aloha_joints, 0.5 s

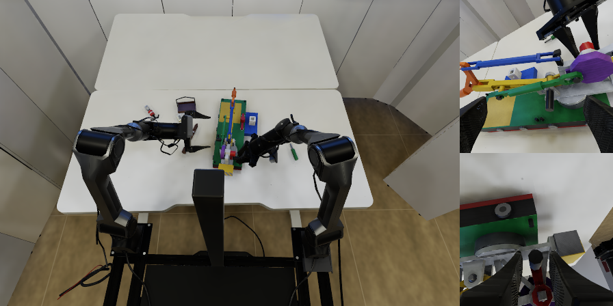R joints 17 111 -59 58 51 75, 290 -60 86, -8 65 -76, -98 9 18, 26. L joints -10 106 -51 85 -55 -9, 354 70 153, 28 -88 -40, -87 -5 -49, 99. Camera -198 -17 968, 50 0 -87, 3 -100 2
[-0.174, 1.850, -0.891, 1.480, -0.959, -0.162, 0.99, 0.302, 1.944, -1.033, 1.020, 0.885, 1.310, 0.26]

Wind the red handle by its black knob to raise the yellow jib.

[-0.174, 1.850, -0.891, 1.480, -0.959, -0.162, 1.00, 0.309, 1.961, -1.033, 1.040, 0.880, 1.284, 0.11]
